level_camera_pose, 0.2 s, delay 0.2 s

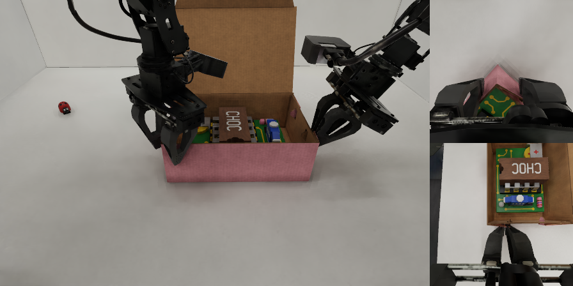R 170 254 353, -47 88 0, 2 1 100, 0. L -81 252 328, -2 100 -1, -66 0 75, 47. Camera 320, -1 60 80, 100 1 0
R542563338453588500502501600000 L480563332498600499434500575047

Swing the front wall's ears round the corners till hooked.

R537563339453588501502500600000 L483563333499600500436499577047
